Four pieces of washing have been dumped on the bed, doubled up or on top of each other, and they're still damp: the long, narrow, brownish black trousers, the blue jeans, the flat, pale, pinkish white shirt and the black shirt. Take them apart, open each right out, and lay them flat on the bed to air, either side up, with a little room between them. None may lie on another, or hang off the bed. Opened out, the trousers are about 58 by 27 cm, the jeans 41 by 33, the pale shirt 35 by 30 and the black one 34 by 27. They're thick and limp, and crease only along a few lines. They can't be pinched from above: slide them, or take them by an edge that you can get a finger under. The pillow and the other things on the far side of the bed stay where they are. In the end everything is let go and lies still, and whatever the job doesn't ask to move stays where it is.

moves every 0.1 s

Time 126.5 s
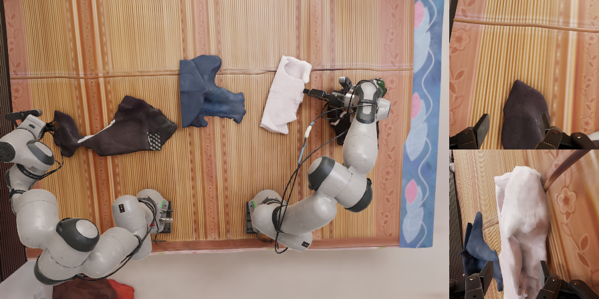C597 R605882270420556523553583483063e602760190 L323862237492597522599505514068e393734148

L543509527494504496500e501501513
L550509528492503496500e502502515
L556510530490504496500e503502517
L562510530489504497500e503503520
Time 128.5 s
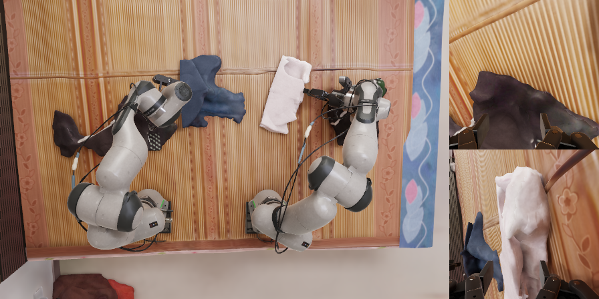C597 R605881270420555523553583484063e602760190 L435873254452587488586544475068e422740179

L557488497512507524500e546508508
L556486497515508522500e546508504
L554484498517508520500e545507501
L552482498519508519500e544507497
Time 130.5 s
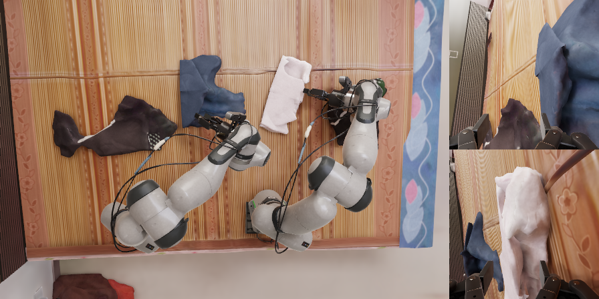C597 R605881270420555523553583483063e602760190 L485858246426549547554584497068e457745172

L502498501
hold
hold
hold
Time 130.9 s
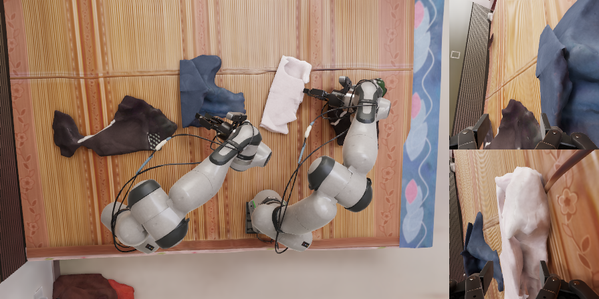C597 R605881270420555523553583483063e602760190 L485858246426548547553585498068e458745173

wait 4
L499515500
L498530500
L498534500
L498543502
L499548503
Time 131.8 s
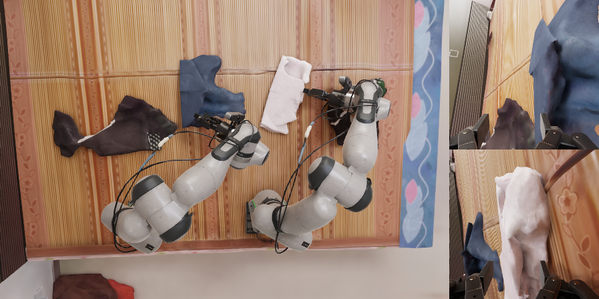C597 R605881270420555523553583483063e602760190 L483866246425547547552585498068e460749176

L500538504
L497535506
L495533508
L490528511499501497500
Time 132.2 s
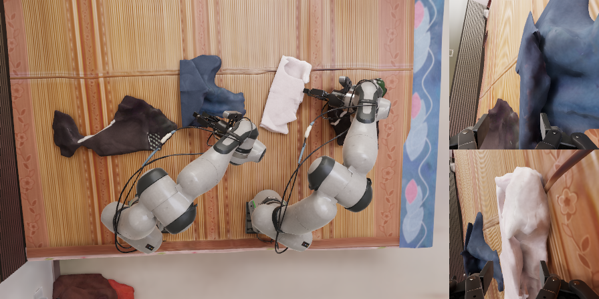C597 R605881270420555523553583483063e602760190 L482875247425546547552586498068e463753180

L485525513499501496500
L488518510499500496500
L486512510499500494500
L486508509499500494500
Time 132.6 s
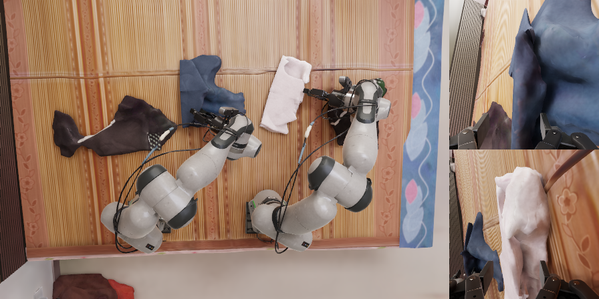C597 R605881270420555523553583483063e602760190 L478881251426547547553585499068e462756183

L486506509499501493500
L487504506499501494500
L487505504498501493488
L487505503498501492488
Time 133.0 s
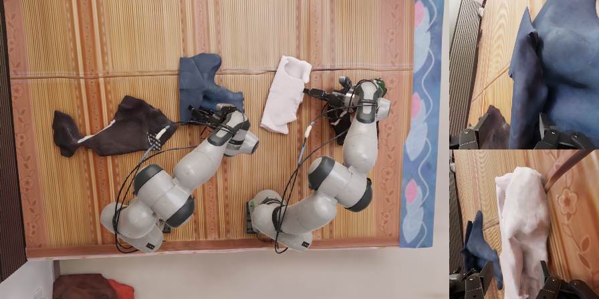C597 R605881270420555523553583483063e602760190 L476881255427550547556583499061e460755184

L487505503498501491490
L486502504498501491500
L487502503498501491500
L488502502499501491500
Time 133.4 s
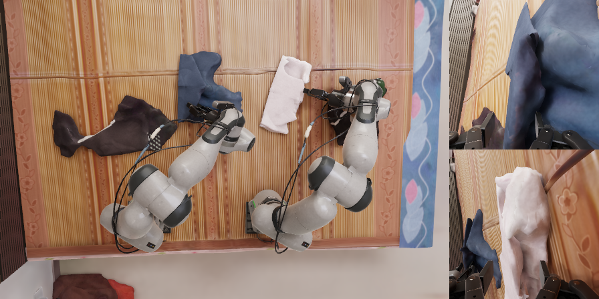C597 R605881270420555523553583483063e602760190 L474882257430554547560580499056e458753184

L490502499499501493460
L492502496499502495460
L494502495499502496460
L494500494499501497460
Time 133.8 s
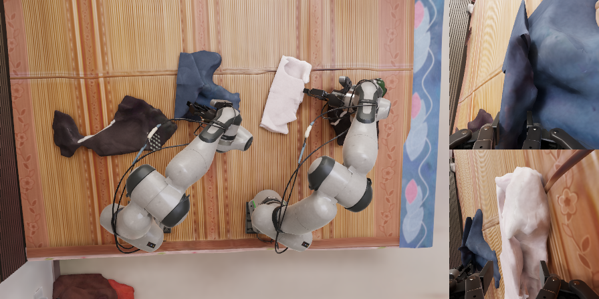C597 R605881270420555523553583483063e602760190 L474883258432556547563578498029e456752184

L495498494499501497467
L494497495499501498476
L495496496500501498478
L497497497500500499479
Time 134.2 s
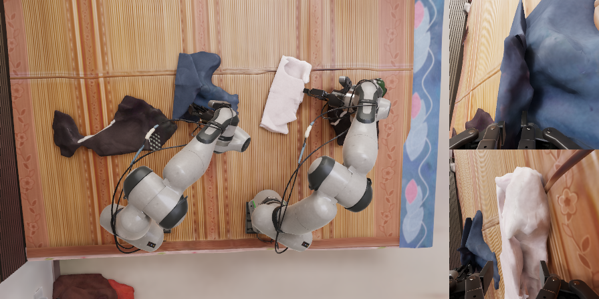C597 R605881270420555523553583483063e602760190 L472883257433558547564576497022e455751183

L499498498500500500479
hold
L503500500
L503501500
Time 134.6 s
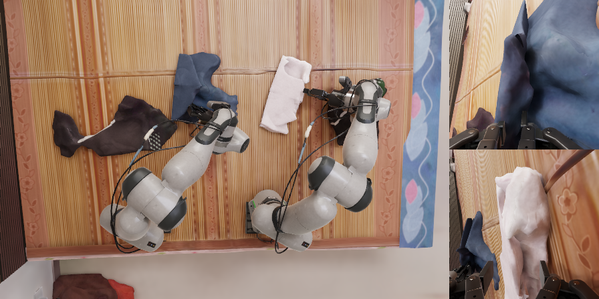C597 R605881270420555523553583483063e602760190 L471882257434558547565576497022e454750182

L503501500
L503501500
L502501501
hold
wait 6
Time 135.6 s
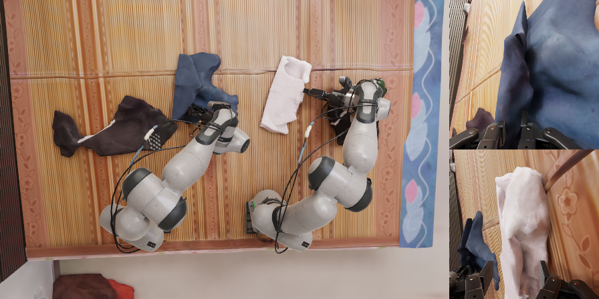C597 R605881270420555523553583483063e602760190 L472882256434558547565576497022e454750182

hold
hold
hold
hold
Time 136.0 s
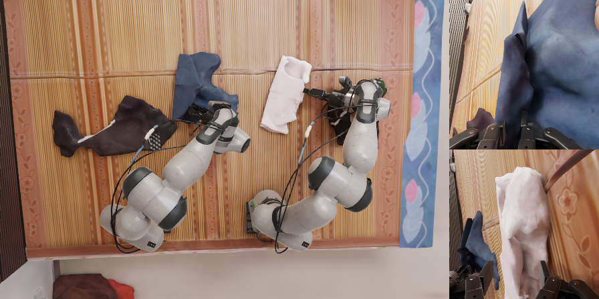C597 R605881270420555523553583483063e602760190 L472882257433558547564577497022e454750183

hold
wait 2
L497496500499500492490
L493492501498500484490
L489488503497500477490
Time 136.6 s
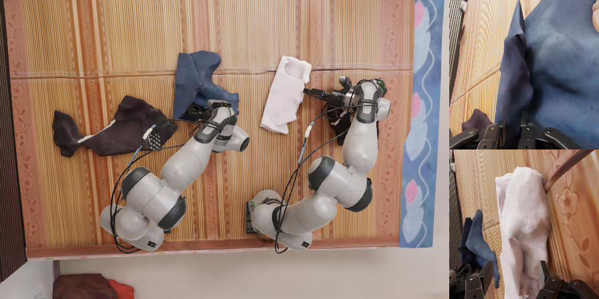C597 R605881270420555523553583483063e602760190 L472883259437562546569573497022e452749182

L484483502497501472490
L480482501496502470490
L478483500496503471490
L475484503495504472490
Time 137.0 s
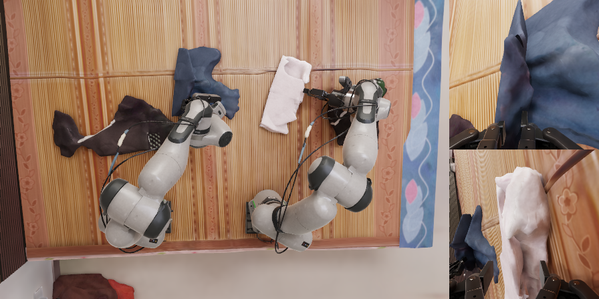C597 R605881270420555523553583483063e602760190 L469879264457578544586550496022e440741177

L473485506495505473490
L471486511495507473490
L470486514495507474490
L469487517495508474490
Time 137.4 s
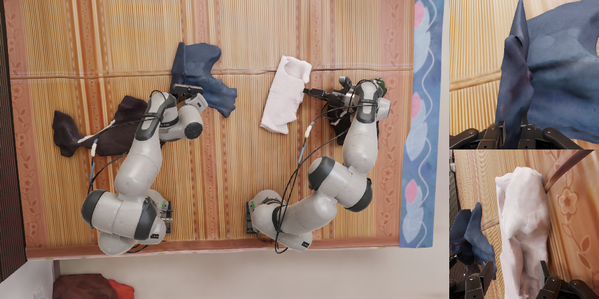C597 R605881270420555523553583483063e602760190 L461876271481589541596525489022e430737174

L470489518495509475490
L478491512497507482490
L488494503500505489490
L494496503499506490490
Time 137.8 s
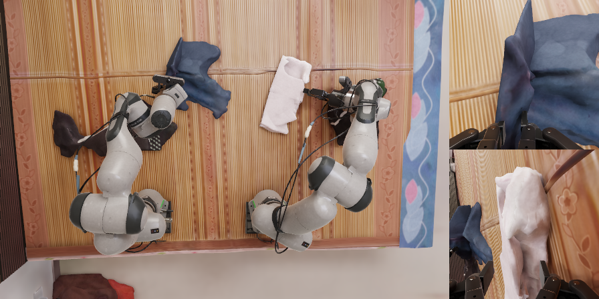C597 R605881270420555523553583483063e602760190 L451874277498592539598508484022e423737175

L499497502499506490490
L493496509498507487490
L488496510499507487490
L488497508500505490490
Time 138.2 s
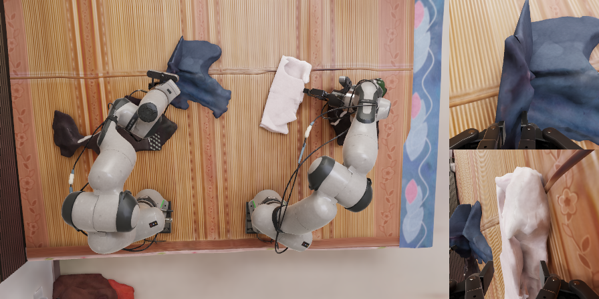C597 R605881270420555523553583483063e602760190 L450873280510593535598497479022e416738177

L484499513500506488490
L489498512500506490490
L483497521499507486490
L485498520498506488490
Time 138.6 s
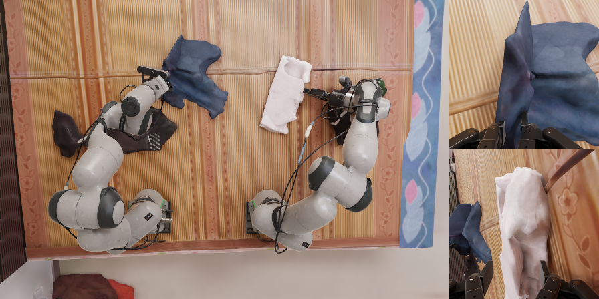C597 R605881270420555523553583483063e602760190 L445873283521592532596487475022e404741178

L480499526497508485490
L477500530495509481490
L485501525496508484490
L483502528495508481490
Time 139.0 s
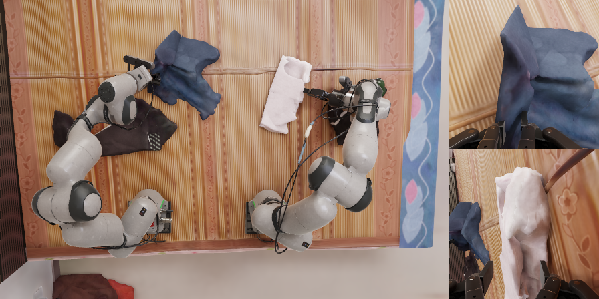C597 R605881270420555523553583483063e602760190 L436873289535590526592473470022e387750180

L485504528494508478490
L486504528493508476490
L484505530493508475490
L488509527494507476514
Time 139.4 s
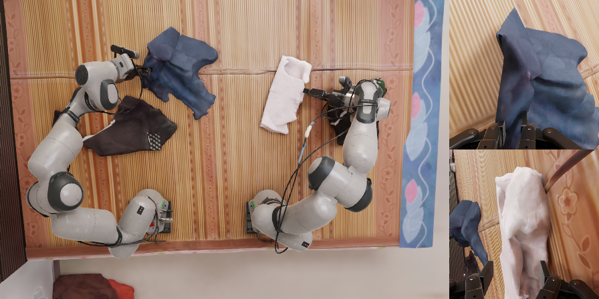C597 R605881270420555523553583483063e602760190 L429874296552584515583454468022e372764183

L493512525495506478500
L499516521497504482528
L503519518498504485521
L505521513499503489527
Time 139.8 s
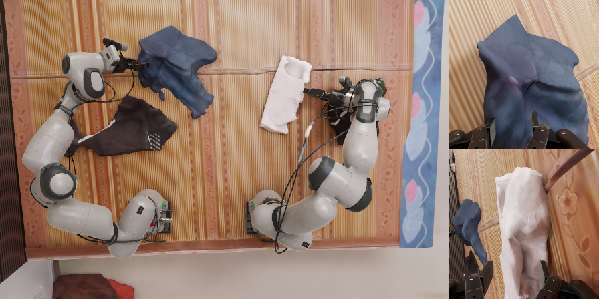C597 R605881270420555523553583483063e602760190 L425879301566574511573440468048e364778187

L505521511500503493518
L505519508501503495515
L504517506501503497508
L503514504501503499500
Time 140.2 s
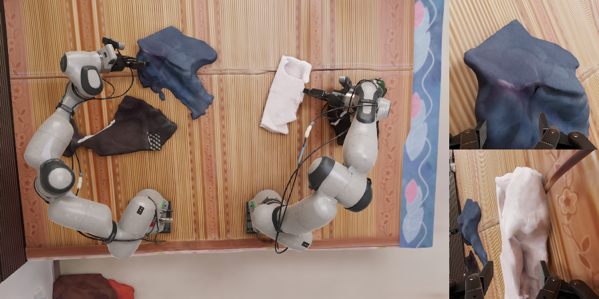C597 R605881270420555523553583483063e602760190 L424883304571570512569436467065e362786188

L502513502500503499500
L502512501500503500500
L501512501500503500500
L501512501501503500500
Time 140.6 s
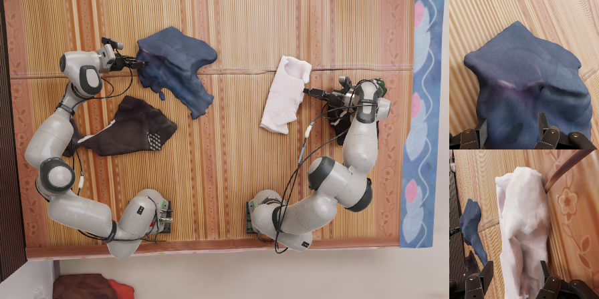C597 R605881270420555523553583483063e602760190 L423885304572569512568435467065e361789189

L503510500500503501500
L504508499500503501500
L505506499500503501500
L506505498500503502500
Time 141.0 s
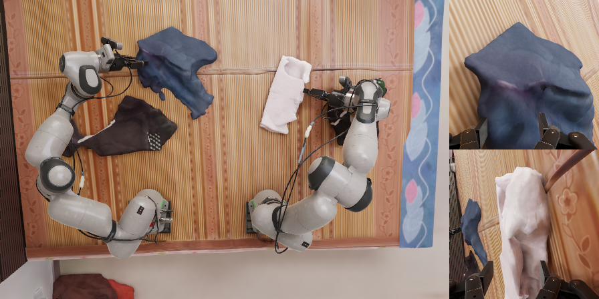C597 R605881270420555523553583483063e602760190 L422886305572568512568434467065e361790189

L506505498500503502500
L506505498500503502500
L505504498499503502500
L504503498
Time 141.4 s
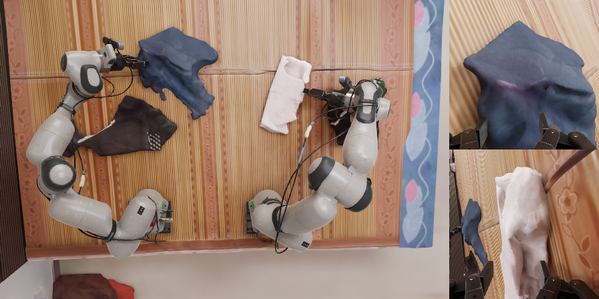C597 R605881270420555523553583483063e602760190 L423888305572569511567435465065e362790190

L502501498
L499499498
L498498498
L497498498
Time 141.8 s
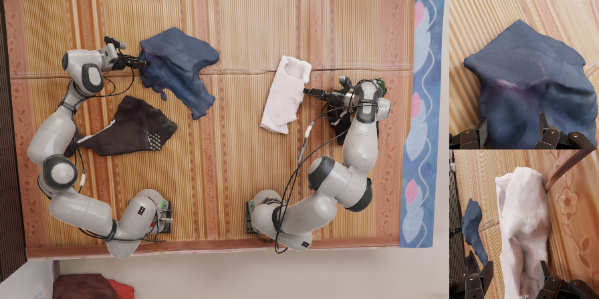C597 R605881270420555523553583483063e602760190 L424888305572569510567435465065e363790191

L497498498
L498499498
hold
hold
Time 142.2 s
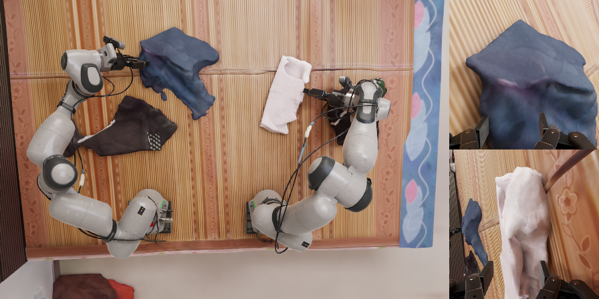C597 R605881270420555523553583483063e602760190 L423887304571570510568435465065e363789191

hold
L502501499
R493499499501500503500 L491498503
R487498498502500506500 L480496507501500501500
R481498499503500508500 L472486509503500504500
R478499500503501509500 L467476510504500507500
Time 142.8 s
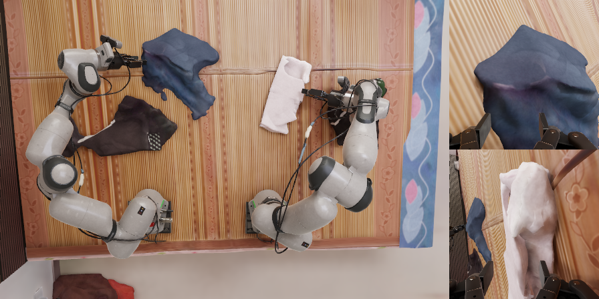C597 R602880270418553522550585484063e602760190 L419886306570571511569437464065e363788190

R477501502503502509500 L467466505505500509500
R478502505504502509500 L469459500506500511500
R483503505504502507500 L477466497504501510500
R484504506504502507500 L480467489504501510500
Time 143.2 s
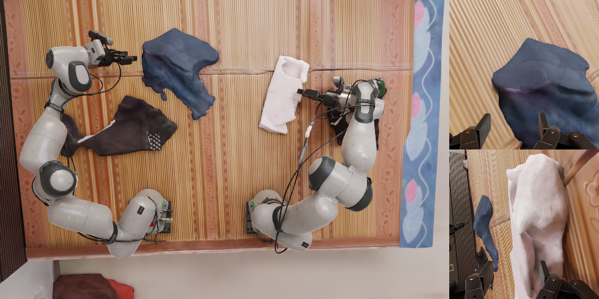C597 R597880270415548522546588486063e603760190 L411875309564575515574445461065e364780187

R484504507503503507500 L481467485504501511500
R485504507503503507500 L482469483504501510500
R489504506503503505500 L480466482505500511500
R493504505503502504500 L479465481505499512500
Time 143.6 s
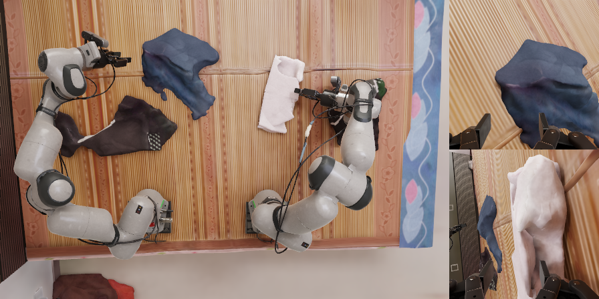C597 R594880271414545523543589486063e603761191 L406864306558579517577452458065e365770181

R496504504502502504500 L480466482505499511500
R497503504502502503500 L484476486504499510500
R497503504502502503500 L486480488503499509500
R497503504502502503500 L488484490503499508500
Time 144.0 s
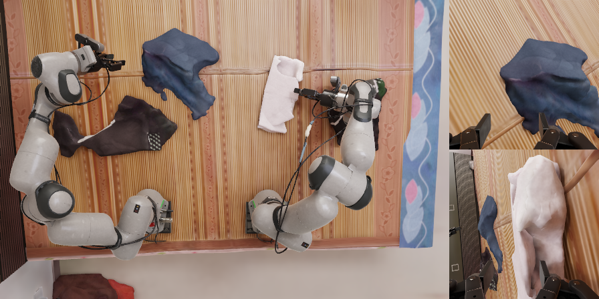C597 R593881271413544524542590487063e603761191 L402856302552583519580459457065e367762175

R497503504502502503500 L489484492504499507500
R498503502501502502500 L489485494504498506500
R499502501 L489487495504498506500
L490489496503498505500
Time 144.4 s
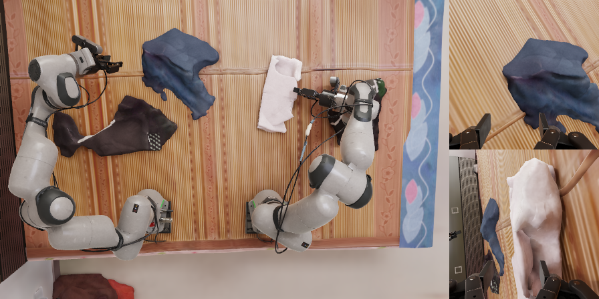C597 R593882272413542526540591487063e603763191 L400852300549585521582463456065e368758172

L491490497503499505500
L492490497503499504500
L492490498503499504500
L492492498503499504500
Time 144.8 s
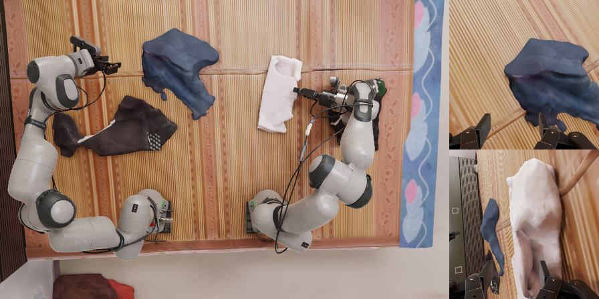C597 R593882272413542526540591487063e604763191 L399849299548585522583465456065e369756170

L493494499503499504500
L494496499502499503500
L495497500502499503500
L495498501502499502500
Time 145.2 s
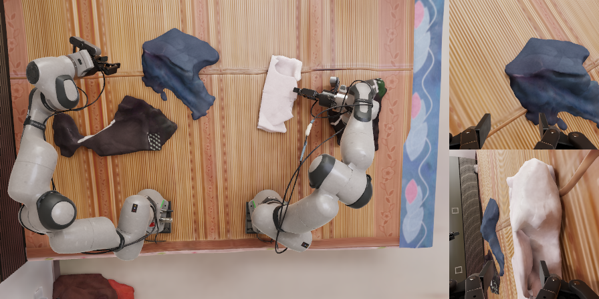C597 R593882272413542526540591487063e603763191 L399848298547586522583466456065e369755169

L495498501502499502500
L496498501502498502500
L497499501
L500499501
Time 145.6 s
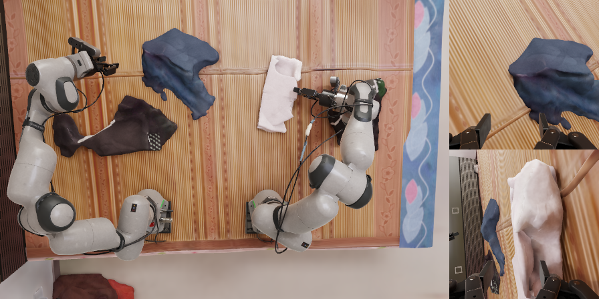C597 R593881272413542526540591487063e603762191 L397848298544586524584469455065e369755168

hold
L501500502
L501500502
hold
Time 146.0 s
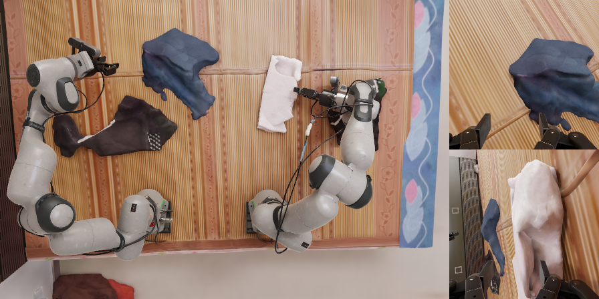C597 R593881272413542526540591487063e603762191 L398848298544587524584469456065e369755168

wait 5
R501504500
R502508500
R498508501
R495509502
R492509503
R489509504
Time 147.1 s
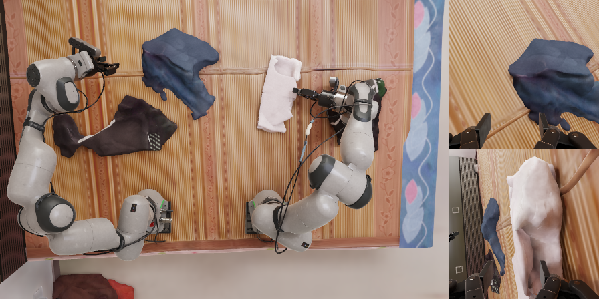C597 R591882271413541526539591487063e603762191 L398848298545586524584469456065e369755168

R490502505
R492496505
R494490505
R495485504
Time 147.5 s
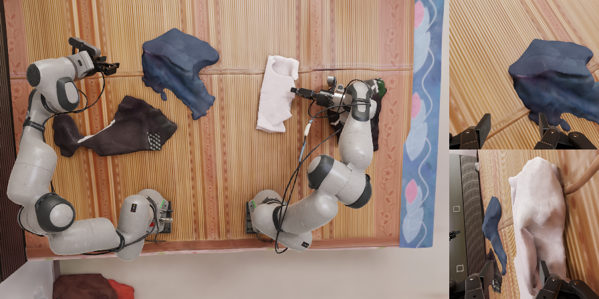C597 R589880272412541525539591488063e602761191 L398848299545586524584469456065e369755168

R494482504
R493481504
R494486503
R495492502
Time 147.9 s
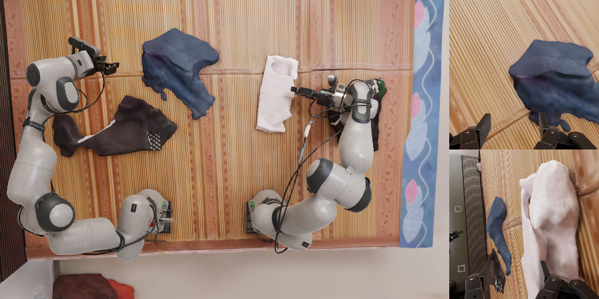C597 R588875272412541525539591488063e600758189 L398848299545586524584469456065e369755168

R496498502
R498501502
R499503503
R500503504
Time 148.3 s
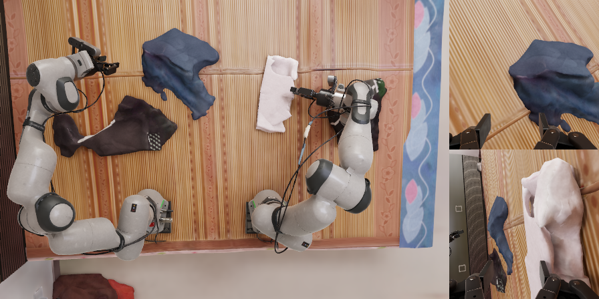C597 R587874272412541525539591488063e600757189 L398848299545586524584469456065e369755168

R500503504
R500502503
R500502502
hold
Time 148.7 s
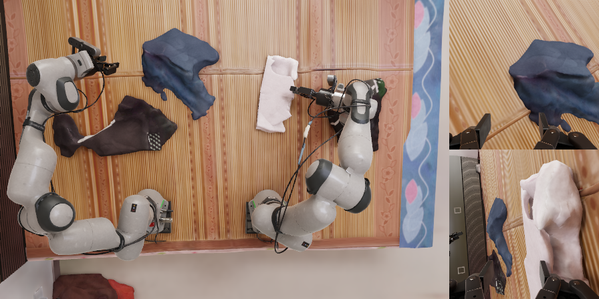C597 R587875273413542526540591487063e600757189 L398848299545586524584469456065e369755168

hold
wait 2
R509501489500496498507
R517501479500493496507
R519503465499490494515
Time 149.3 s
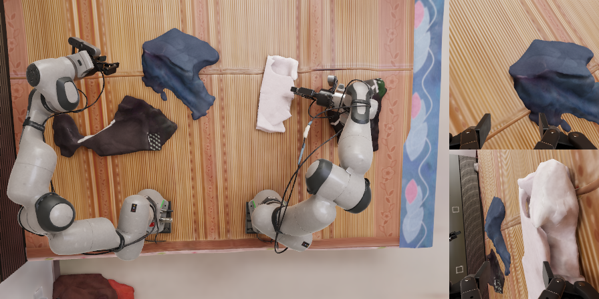C597 R588875272413543525541590487070e600757189 L398848299545586524584469456065e369755168

R518503455500488492510
R512504449500486493512
R505505444500485493505
R501503456500488495500
